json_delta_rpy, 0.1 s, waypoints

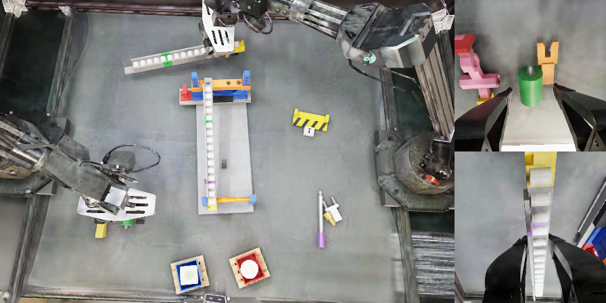R 274 45 62, -4 21 -98, -97 -24 -1, 21. L -142 206 19, -13 3 -99, 3 -100 -3, 47. Camera -209 -11 784, 29 0 -96, 3 -100 1

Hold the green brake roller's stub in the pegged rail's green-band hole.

{"right": {"position": {"x": 0.1, "y": 0.1, "z": 0.2}, "rotation": {"roll": 0.1, "pitch": -0.4, "yaw": -0.2}, "grip": 0.00}, "left": {"position": {"x": 0.9, "y": 2.5, "z": -1.5}, "rotation": {"roll": 0.2, "pitch": -0.1, "yaw": -0.4}, "grip": 0.65}}
